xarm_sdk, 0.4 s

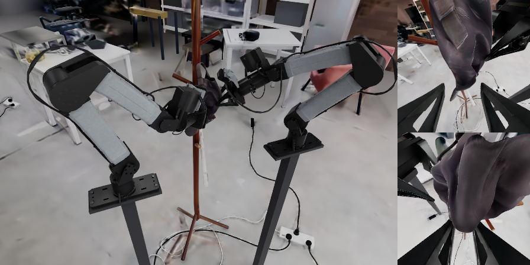R 198 -86 1146, 35 75 -56, 93 -32 15, 33. L 171 13 1136, 73 -58 -37, -65 -75 -13, 64. Camera -548 276 1620, 75 -28 -60, -35 -94 0
right.set_servo_cartesian([198.5, -85.6, 1146.0, 164.6, -54.4, 83.8])
right.set_gripper_position(284)
left.set_servo_cartesian([170.5, 13.0, 1136.2, -160.9, -67.2, -59.0])
left.set_gripper_position(552)

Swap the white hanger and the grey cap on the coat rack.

right.set_servo_cartesian([198.6, -85.7, 1146.0, 164.6, -54.4, 83.8])
right.set_gripper_position(199)
left.set_servo_cartesian([181.4, 0.9, 1126.5, -159.7, -66.2, -61.2])
